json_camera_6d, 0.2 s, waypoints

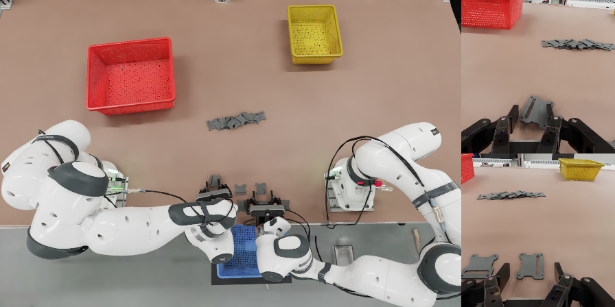R 134 167 1108, 0 -64 77, 100 -4 -3, 67. L -72 127 1115, -13 -58 80, 98 -21 1, 44. Camera 1128, 0 -30 -95
{"right": {"position": [0.134, 0.167, 1.108], "rotation": [-0.048, -0.768, -0.638, 0.999, -0.037, -0.031], "gripper": 0.067}, "left": {"position": [-0.072, 0.127, 1.115], "rotation": [-0.160, -0.785, -0.598, 0.978, -0.207, 0.010], "gripper": 0.044}}

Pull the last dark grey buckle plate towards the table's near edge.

{"right": {"position": [0.132, 0.164, 1.105], "rotation": [-0.028, -0.756, -0.654, 0.999, -0.032, -0.006], "gripper": 0.066}, "left": {"position": [-0.059, 0.154, 1.106], "rotation": [-0.114, -0.779, -0.617, 0.970, -0.221, 0.100], "gripper": 0.025}}
